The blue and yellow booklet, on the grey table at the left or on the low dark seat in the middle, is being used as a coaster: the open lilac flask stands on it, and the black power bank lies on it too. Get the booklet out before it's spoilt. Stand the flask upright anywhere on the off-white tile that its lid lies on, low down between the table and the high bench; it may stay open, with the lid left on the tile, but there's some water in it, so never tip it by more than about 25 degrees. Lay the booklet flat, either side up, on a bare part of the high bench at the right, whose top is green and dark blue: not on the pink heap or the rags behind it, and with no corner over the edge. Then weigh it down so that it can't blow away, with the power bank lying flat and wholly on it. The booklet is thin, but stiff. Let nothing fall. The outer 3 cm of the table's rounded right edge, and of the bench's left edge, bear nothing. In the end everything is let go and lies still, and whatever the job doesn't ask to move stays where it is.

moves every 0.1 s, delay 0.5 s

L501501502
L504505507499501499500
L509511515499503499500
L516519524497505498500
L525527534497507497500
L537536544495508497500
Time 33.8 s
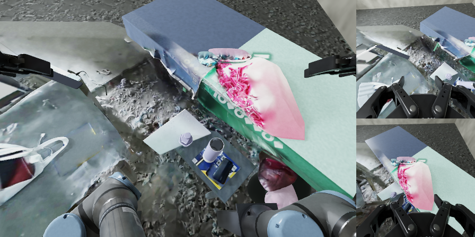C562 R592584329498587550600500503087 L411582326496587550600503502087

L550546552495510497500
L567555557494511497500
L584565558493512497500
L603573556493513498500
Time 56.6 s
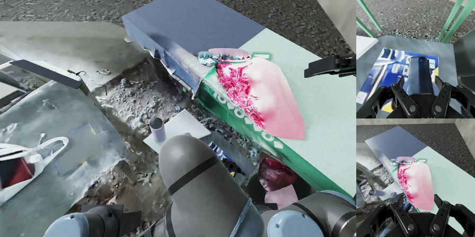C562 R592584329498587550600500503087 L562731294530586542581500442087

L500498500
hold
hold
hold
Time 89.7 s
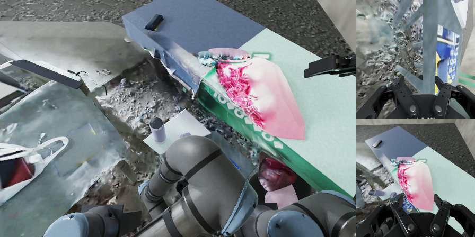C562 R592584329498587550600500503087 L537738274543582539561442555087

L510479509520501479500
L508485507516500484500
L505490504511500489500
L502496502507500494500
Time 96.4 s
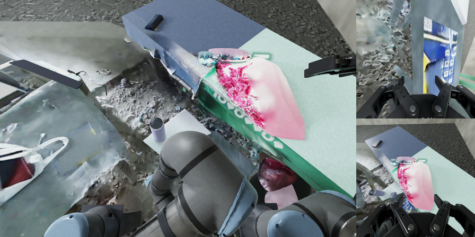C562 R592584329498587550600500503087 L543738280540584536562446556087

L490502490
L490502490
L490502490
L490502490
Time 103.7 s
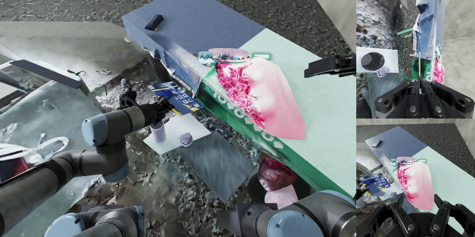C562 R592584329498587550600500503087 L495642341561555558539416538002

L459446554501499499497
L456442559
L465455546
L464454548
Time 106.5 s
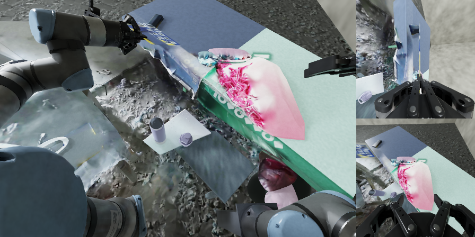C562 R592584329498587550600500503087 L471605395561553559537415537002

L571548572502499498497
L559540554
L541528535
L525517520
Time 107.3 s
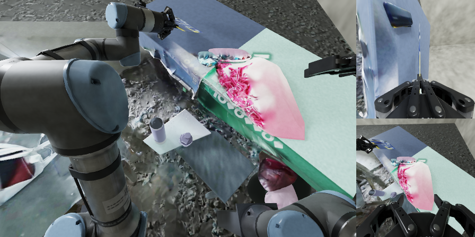C562 R592584329498587550600500503087 L500623436561551561536414536002

L499499499
L498498498
L498498498
L498498498
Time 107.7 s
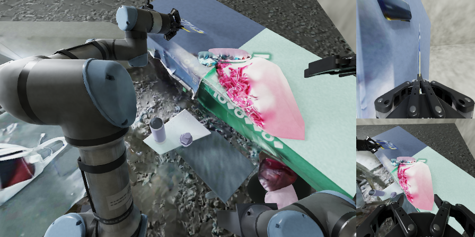C562 R592584329498587550600500503087 L505626440561550562535414536002

L498498498
L498498499
hold
hold
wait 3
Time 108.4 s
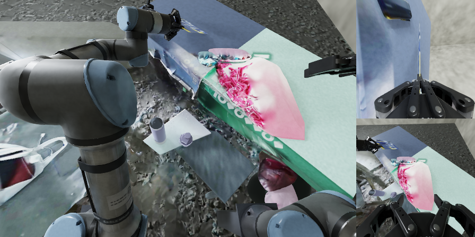C562 R592584329498587550600500503087 L505626440561550562535414536002

L500504500498499501528
L500509499497499502528
L499515498495499504528
L499519497493500506528
L498518497493500507520
L498519496493500507506
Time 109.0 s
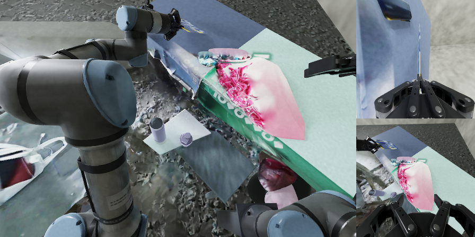C562 R592584329498587550600500503087 L505626440561550562535414536002

L498520496492500508500
L498519496493500507500
L498520496493500507500
L498520496492501507500
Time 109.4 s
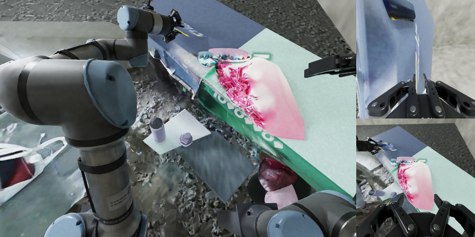C562 R592584329498587550600500503087 L504630440559554560538416539027

L498519497493501507500
L495517494494501506500
L492515490494500505500
L492512490496500504500
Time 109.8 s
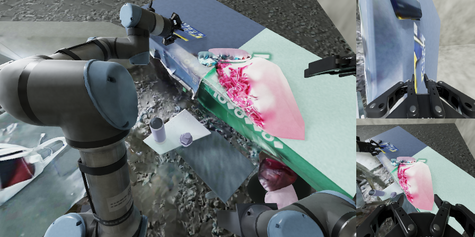C562 R592584329498587550600500503087 L503635439555562556543421545030

L490508487497500503500
L487504485
L486502485
L482486481
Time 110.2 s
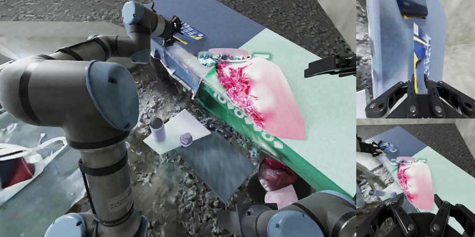C562 R592584329498587550600500503087 L503639438552568553547426548030

L479472478
L481457479
L483447481
L488457486
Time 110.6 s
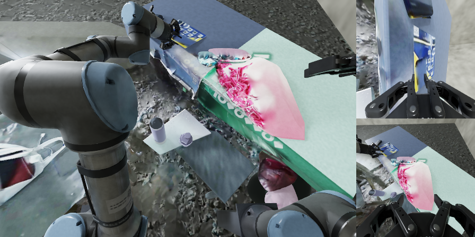C562 R592584329498587550600500503087 L500641435550571551549429550030

L493470491
L496482495
L498491498
L499495499
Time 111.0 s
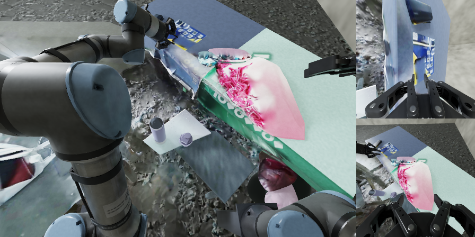C562 R592584329498587550600500503087 L496635430549571550550429551030

L499497500
L500498500
hold
hold
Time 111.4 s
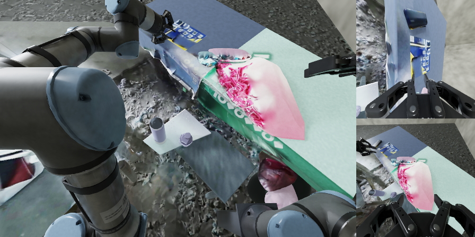C562 R592584329498587550600500503087 L493627428549571550550430551030

L495490509502505505540
L491481518504510510540
L486472526506515515540
L483469531507519518540
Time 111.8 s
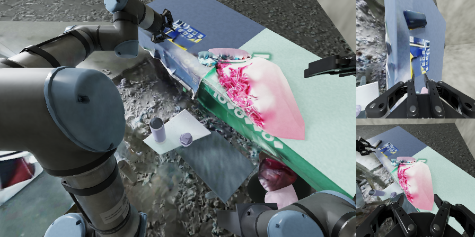C562 R592584329498587550600500503087 L493626428549571550550430551030

L481466534507520520540
L481465535507521521534
L485474527505516516520
L490483518503511511517
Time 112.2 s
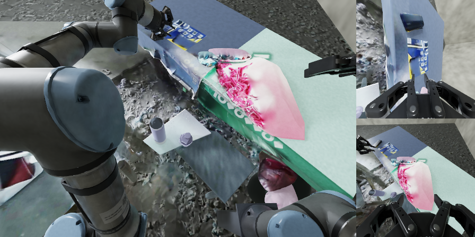C562 R592584329498587550600500503087 L492623429549572550554430547035

L494492510502507506512
L497498505501503503500
L498502503
L499503502
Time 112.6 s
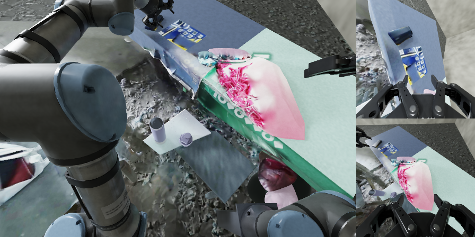C562 R592584329498587550600500503087 L488614437545576547571437533073

L499504501
L499503501
L500502500
hold
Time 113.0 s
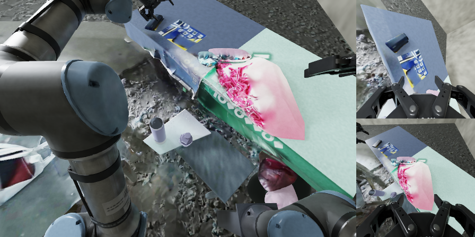C562 R592584329498587550600500503087 L487611441543577546577442526087

hold
hold
hold
L499501502500501501500
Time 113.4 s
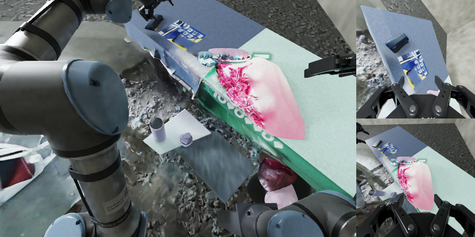C562 R592584329498587550600500503087 L486611441543578546577442525087

L497504509502504503500
L492509521504508507500
L487514534506512512500
L481521546508517517500
L476528555510521521500
L473534560511524525500
L470540563512527527500
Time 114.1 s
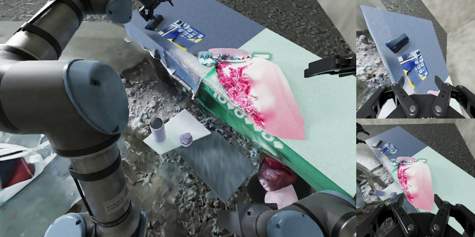C562 R592584329498587550600500503087 L486612442543578546578442525087

L468544563511529529500
L468547559511529529500
L468548554510529528500
L470547547508527526500
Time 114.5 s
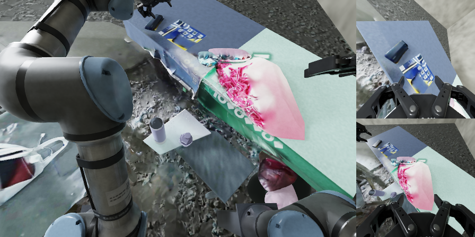C562 R592584329498587550600500503087 L483617452539580546587451510087

L474544539507525523500
L478537530505521520500
L484528521503516515500
L489518513502510510500
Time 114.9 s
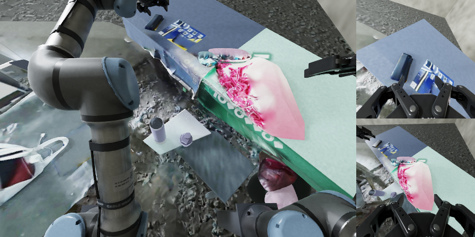C562 R592584329498587550600500503087 L476627467531583547595473485087

L494511508501506505500
L496506504501503503500
L498503502
hold
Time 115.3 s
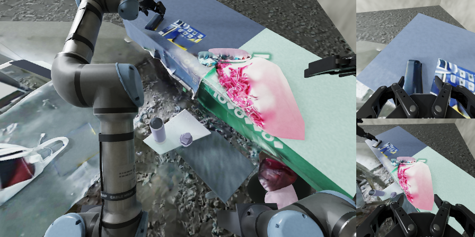C562 R592584329498587550600500503087 L470637478524585547593493464087

hold
hold
hold
hold
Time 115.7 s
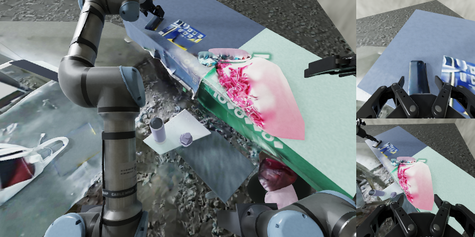C562 R592584329498587550600500503087 L468641480522586546591499458087

L500506500
L499518499500499500500
L498523499500498500500
L498520499
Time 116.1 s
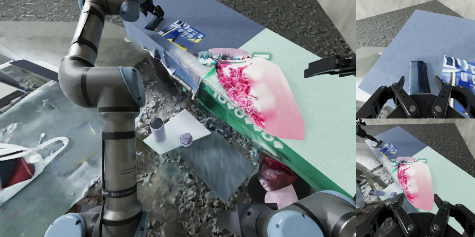C562 R592584329498587550600500503087 L468641480522586547590500457087

L499511499
L499502500
hold
L500496500
L500495500
L500495500
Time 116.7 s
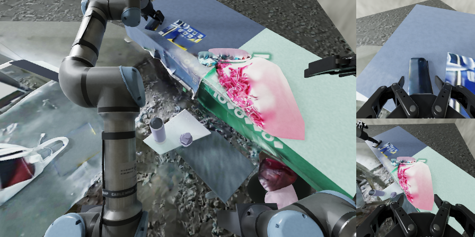C562 R592584329498587550600500503087 L467647480521586546591500458087

L500496500
L500497500
hold
hold
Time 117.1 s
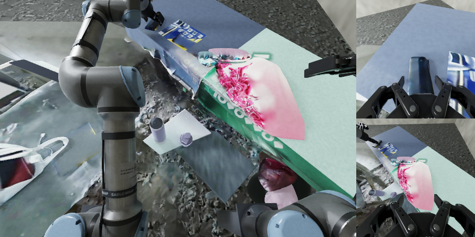C562 R592584329498587550600500503087 L467648480521586547591500459087

hold
hold
hold
L500501500499500500460
